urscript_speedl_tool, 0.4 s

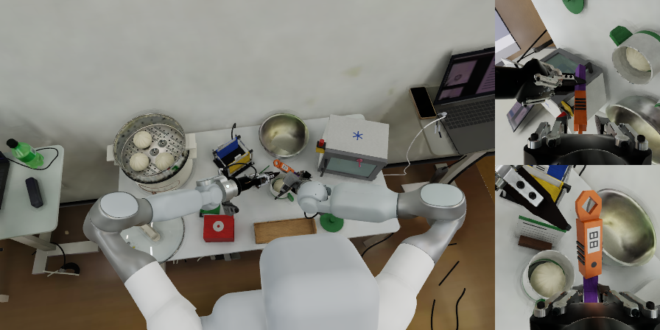R 167 1236 545, -5 79 61, 62 -46 64, 19. L 74 1176 531, 80 40 46, -58 72 38, 40. Camera 1409, -2 90 43, 100 2 0

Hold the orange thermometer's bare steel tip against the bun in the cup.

speedl(in_tool([0.000, 0.000, 0.000, 0.00, 0.00, 0.00]), a=5) # right
rq_move(255) # right
speedl(in_tool([-0.005, -0.003, 0.095, -0.02, 0.00, 0.00]), a=5) # left
rq_move(143) # left
